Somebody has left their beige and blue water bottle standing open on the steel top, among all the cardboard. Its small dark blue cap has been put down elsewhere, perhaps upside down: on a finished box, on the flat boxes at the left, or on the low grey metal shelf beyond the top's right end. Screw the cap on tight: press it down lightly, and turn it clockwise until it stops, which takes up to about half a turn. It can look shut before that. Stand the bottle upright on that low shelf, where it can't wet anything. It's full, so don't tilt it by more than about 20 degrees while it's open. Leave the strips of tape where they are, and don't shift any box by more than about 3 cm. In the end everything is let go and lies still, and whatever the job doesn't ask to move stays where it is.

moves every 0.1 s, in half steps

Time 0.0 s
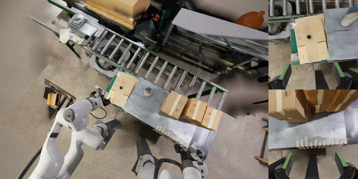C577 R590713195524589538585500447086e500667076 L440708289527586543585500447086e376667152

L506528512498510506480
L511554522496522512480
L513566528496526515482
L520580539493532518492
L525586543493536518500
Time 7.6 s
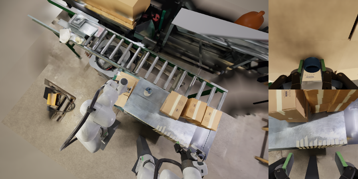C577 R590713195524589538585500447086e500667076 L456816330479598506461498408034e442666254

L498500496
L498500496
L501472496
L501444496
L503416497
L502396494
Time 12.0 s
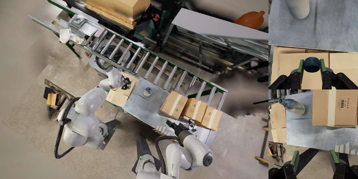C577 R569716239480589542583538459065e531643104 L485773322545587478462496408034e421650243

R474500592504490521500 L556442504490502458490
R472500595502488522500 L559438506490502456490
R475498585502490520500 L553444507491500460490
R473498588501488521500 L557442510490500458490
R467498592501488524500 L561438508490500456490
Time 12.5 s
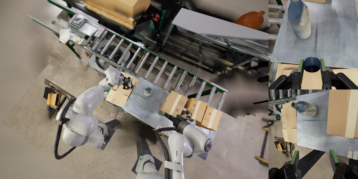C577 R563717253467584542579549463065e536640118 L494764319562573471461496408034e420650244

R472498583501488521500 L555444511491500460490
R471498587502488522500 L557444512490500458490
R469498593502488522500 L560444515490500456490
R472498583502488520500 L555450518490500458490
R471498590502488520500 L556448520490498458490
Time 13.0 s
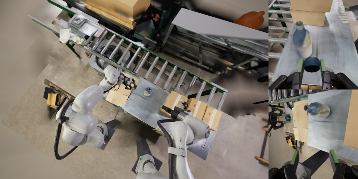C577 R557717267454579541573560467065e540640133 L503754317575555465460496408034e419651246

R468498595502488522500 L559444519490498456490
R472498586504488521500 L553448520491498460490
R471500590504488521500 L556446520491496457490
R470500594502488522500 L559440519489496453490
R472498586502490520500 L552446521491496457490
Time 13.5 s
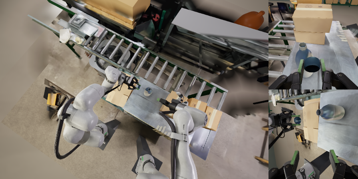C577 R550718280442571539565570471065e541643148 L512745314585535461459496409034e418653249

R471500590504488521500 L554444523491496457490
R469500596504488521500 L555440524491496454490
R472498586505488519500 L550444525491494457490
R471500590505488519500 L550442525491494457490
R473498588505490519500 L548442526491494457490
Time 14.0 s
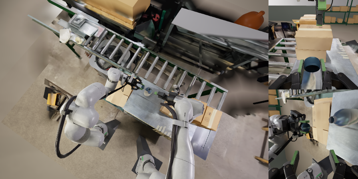C577 R544719294431562537557578475065e543648162 L521736312590513459459496409034e419656253

R474498584505490519500 L546444526491494460490
R484496564504492514500 L533458529495494468490
R489496555503492513500 L527462530495492471490
R490492548503492513500 L523464532497492472490
R489490545503494513500 L522464533497492472490
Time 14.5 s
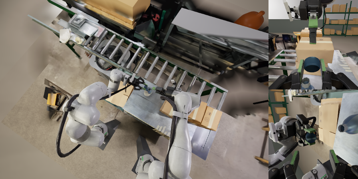C577 R540720304425556535552583478065e545654173 L527730311591498458458496409034e420658256

R492492542502494510500 L521466532497492475490
R493492538502496510500 L518470532499492476490
R494492533502496510500 L515472533499492479490
R493490531501496508500 L514472534499492479490
R493490528501496508500 L514472534499490479490
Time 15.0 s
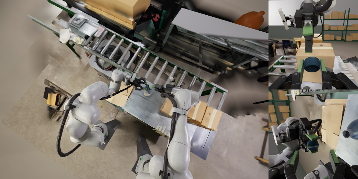C577 R539720308423553534549585480065e546658177 L530727311590490458458497409034e420660258

R493490528500496510500 L514472534499490479490
R495490522501498508500 L509478533501490483490
R499492517499498507500 L506482533503492484490
R500490513 L502484535503492487490
R500488510 L502484535503492487490
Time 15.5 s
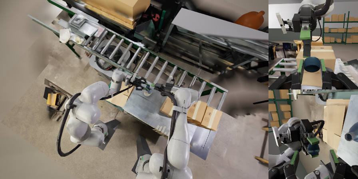C577 R538720311421552534548586481065e547660180 L531726311590487458458497409034e420661259

R500488510 L502484535503492487490
R501488508 L501484534503492487490
R501492508 L500488528502492488490
R501496506 L501494518501494493490
L502498510
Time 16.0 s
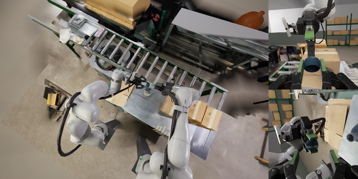C577 R538719312420550533546587480065e547661180 L531724315591483462461500408034e419662260

hold
hold
hold
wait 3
R483508505
R466516514
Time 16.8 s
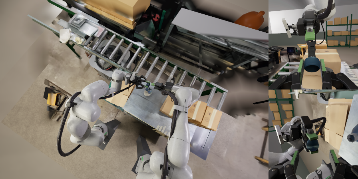C577 R538719312420550533546587480065e547661181 L531724315591482462461500408034e419662261

R455522518
R453528524
R460528524
R467524522
R477520520501504496500
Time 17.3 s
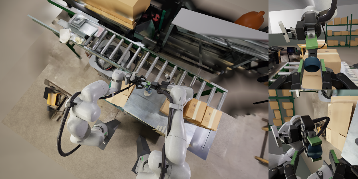C577 R529722314419549531545587481065e546662183 L531724315591482462461500408034e419662261

R485514516501504496500
R492510514501506496500
R496508512501506496500
R497508510501504496500
R497508507
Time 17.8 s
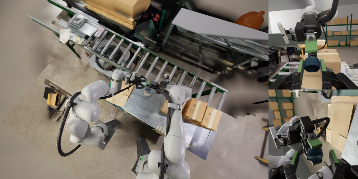C577 R528723315419549532545587480065e545663183 L531724315591482462461501408034e419662261

R497508507501504496460
R498506506500504497460
R497506503501502498460
R501504498500502500460
R503504497500500500460
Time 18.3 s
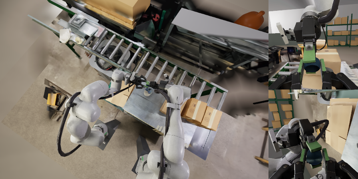C577 R527724317420550533546586480035e545663183 L531724315591482462462500408034e419662261

R501500496500500500465
R501500496500500500466
R500498497500500500466
R500498497500500500466
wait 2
R500498497
R500496497
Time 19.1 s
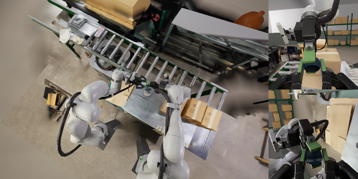C577 R528725316420550533546586479034e544663183 L531724315591483462462500408034e420662261

R500496497 L500498500500502500522
R500496497 L500498500500502500522
R498496499 L500498500500502500522
L499498502500500500515
L497500503500500500506
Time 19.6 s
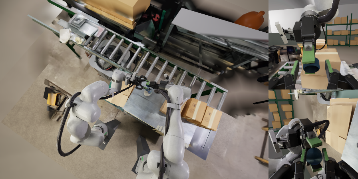C577 R528724316420550533546586480034e544663183 L532724314591483462461500408056e420662260

L496500505
L496500505
L497500503
hold
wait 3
L472506513
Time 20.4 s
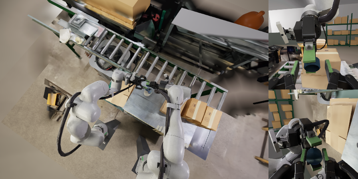C577 R528724316420550533546586480034e544663183 L531724315591483462462500408056e419662260

L446514523
L428518529
L437544524502502501530
L456570513502502504530
L478580505502504504528
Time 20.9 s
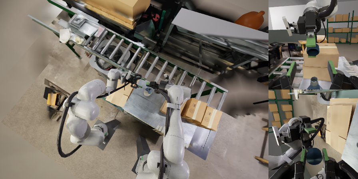C577 R528724316420550533546586480034e544663183 L521730320592487463462499407072e417663262

R503506497503490493490 L497592497503504505519
R504512495505482484490 L505600497506502505510
R505516497506474479490 L510600500509502505500
R507518501509470476490 L514604501511502506500
R511524506510468475490 L517608501512502507500
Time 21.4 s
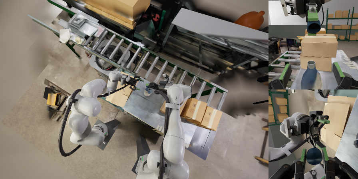C577 R527725314421556527554583487034e544663184 L520746319592491462462497408086e418669267

R512530510510468475490 L519604502512502507500
R513534513510468472490 L517608501511502509500
R514534514510466472490 L517610501511502509500
R513532516510468472490 L516606500511502509500
R513534516509464469490 L514578501510502503500
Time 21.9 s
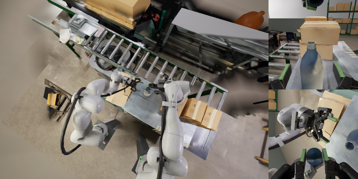C577 R528728313426566517567574502034e545667187 L521763318593498462462497407086e420675272

R514538514510460465490 L512550502509502502500
R516540513512456463490 L510530503508504499500
R517540514513454462490 L509520502508504499500
R519540515513454462490 L507516501508502499500
R519540515514454460490 L507518498506502499500
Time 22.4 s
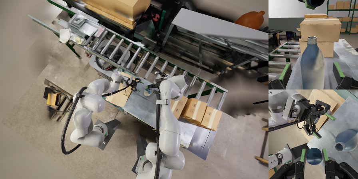C577 R530732312439579505577559525034e543672192 L522766319592499462462498408086e421677273

R520542513513454459490 L507518498
R520540513513454459490 L504514498
R520540513511454460490 L502508501
R521538512513454462490
R521538512513452462490
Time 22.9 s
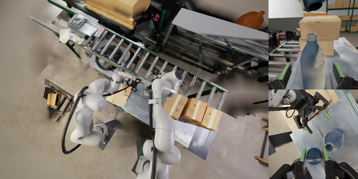C577 R531738311458591497578538549034e539676195 L523768319592500461461500408086e422679274

R522538510513452459490
R521536512514454460490
R522534515514454460490
R519528515511468470490
R518528512510470475490
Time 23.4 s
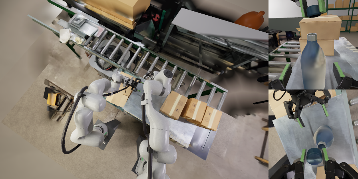C577 R533742311477597495570520569034e534677196 L523768319592500461461500408086e422679274

R521526509510468475490
R521524506510470475490
R519522502510468472490
R516520500510466472490
R513516497510470475490 Le489498501
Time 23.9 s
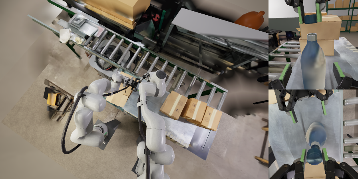C577 R535747313494600498558506581034e530675195 L523768319592500461461500408086e422679274

R511510496507478482490 Le489498501
R511504496504486488490
R511500499503490493490
R512500502504492495490
R510502503504494495490
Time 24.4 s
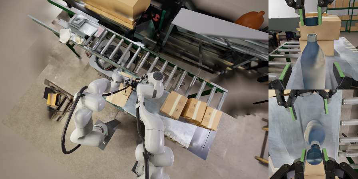C577 R535747312498600499553502585034e528673193 L523767319592500461461500408086e421679274

R507502503503494497490
R506502502
hold
hold
hold
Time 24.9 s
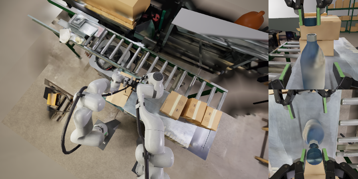C577 R536748312500600500551500586034e528672192 L522768318592500461461500408086e421679274

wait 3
L523498490
L545498482
L543498481
L549498480
L549500483
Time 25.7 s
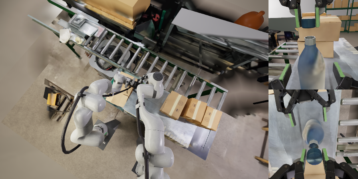C577 R536748312500600500551500586034e528672192 L528767315592500460460500408086e422679274

L542500490
L540500491
L536500493
L535500495
L528500497
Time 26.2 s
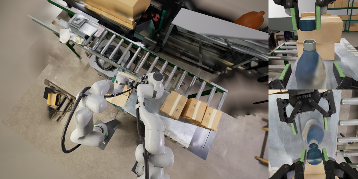C577 R536748312500600500551500586034e528672192 L534767313592500460460500408086e424679273

L527500499
L526500500
L527500499
L523502500
L523502500
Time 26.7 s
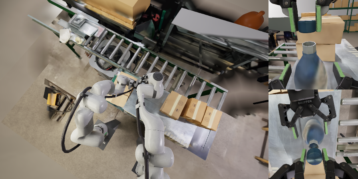C577 R536748312500600500551500586034e528672192 L536767311592500460460499408086e425679273

L523502500
L520502503
L517502504
L515502504
L513502506
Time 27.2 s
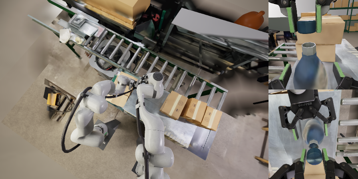C577 R536748312500600500551500586034e528672192 L537767311592500460460499408086e426679273

L513502506501496498460
L513502506501496498460
L512502504501498498460
L507504503501498498460
L503506503503500500460
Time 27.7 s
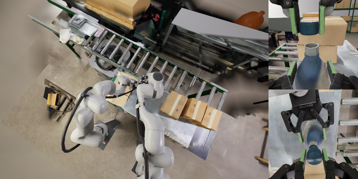C577 R536748312500600500551500586034e528672192 L539766311592500461461499408065e427679272

L500506503503500500460
L500506503503500500460
L500506503
L500506503
L500506503
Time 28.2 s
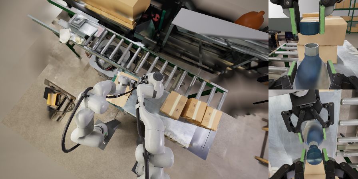C577 R536748312500600500551500586034e528672192 L539766311592500461461499408065e427679272

L500506503
L499506502
L499506502
L499506502
L499506502
L499506502
L499506502
L499506502
L499506502
L499506502
L499506502
L499506502
L500506500
L500506500
R500514497 L500506500
R502526494 L500506500
R502532494 L500506500
R501536496 L500506500
R500534500 L500506500
R497534503 L500506500
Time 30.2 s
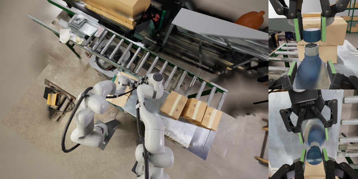C577 R537752311500600498552501586034e528672192 L539766311592500461461499408065e427679272

R496532505 L500506500
R496532505 L500506500
R493532505 L499506502
R493534502 L499506502
R494530501 L497506503
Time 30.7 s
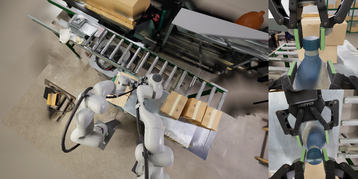C577 R537755311500600499552501586034e528673193 L539766311592500461461499408065e427679272

R494528501 L496506502
R493524502 L495506503
R493520502 L495506503
R493518502 L496506502
R494516501503528500490 L496506502
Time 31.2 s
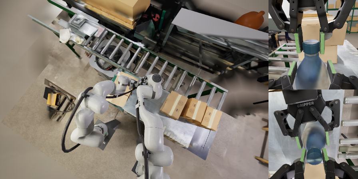C577 R537757311500600499552501586034e528673193 L539766312592500461461499408065e427679272

R494516501501558498490 L496506502
R496516502501580498490 L496506502
R496514502501590498490 L496506502
R496512502501594498490 L497506503
R496512502501596498490 L497506503
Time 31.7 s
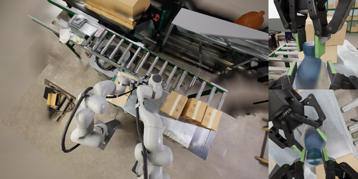C577 R537758312499600500587501549034e527674193 L539766312592499461461500408065e427679272

R496510502501598498490 L497506503
R497510500500598497490 L497506503
R494510501498602499490 L496506502
R493508499500600500490 L496506502
R493508499498598499490 L496506502
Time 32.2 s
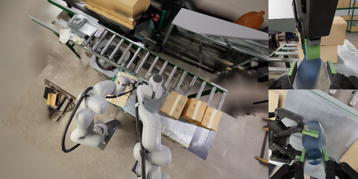C577 R538758312500600500600500495034e525674194 L539766312592499461461501408064e427679272

R493508499498598499490 L496506502
R493506497498598499490 L497506500
R493506497498598499490 L497506500
R493506497498598499490 L497506500
R491506495497600500490 L497506500
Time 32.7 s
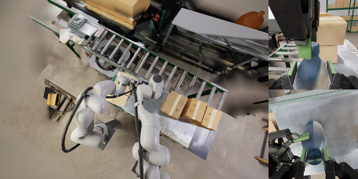C577 R538758312500600500579500439034e523675194 L539766312592499461461501408064e427679272

R491506495497574500490 L497506500
R491506495497546500490 L497506500
R488506496497526500490 L497506500
R488506496497518500490 L498506499
R487506494499514502490 L498506499
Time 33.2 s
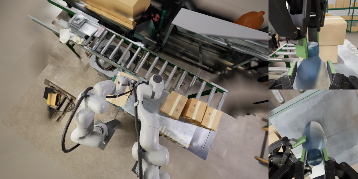C577 R539758312500600500559500420034e522675194 L539766312592499461461501408064e427679272

R487506494499512502490 L498506499
R487506494499508502490 L498506499
R487506494 L498506499
R487506494 L498506499
R487506494 L498506499
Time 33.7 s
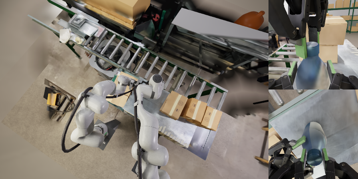C577 R539758312501600501555500417034e522676194 L538766312592499461461501408064e427679272

R487506494 L498506499
R487506494 L498506499
R487506494 L498506499
R487506494 L498506499499500502522
R487506494 L498506499499500502522
R487506494 L498506499499500502522
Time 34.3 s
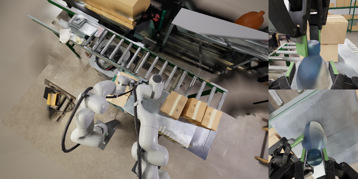C577 R538758312501600500554500416034e521676194 L538768312593501462462500407075e427679272

R488506496 L500498497498502499515
R494508498 L499484494498504496506
R500508500 L501476496
R503508500 L500474497
R503508500 L500476497
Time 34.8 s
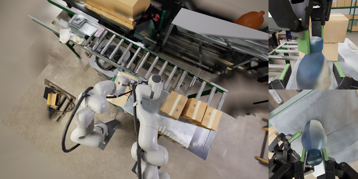C577 R537758312500600500554499416034e521675194 L539769312593501462462500407086e427680273

R503508500 L498482499
R504508501 L498488499
R504508501 L497494500
R504508501
R504508501 L470500512
